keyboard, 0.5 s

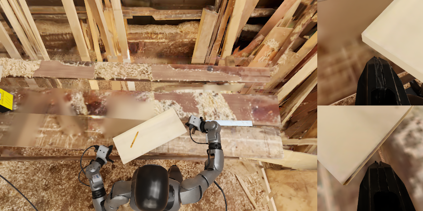R 171 1078 264, -69 68 26, 35 0 94, 0. L -256 1079 133, 36 55 75, 90 -1 -43, 0. Camera 1100, 1 94 33, 100 -1 0

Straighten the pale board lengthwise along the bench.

R> a7 f2 s9 e1 L> d8 f2 w10 e2
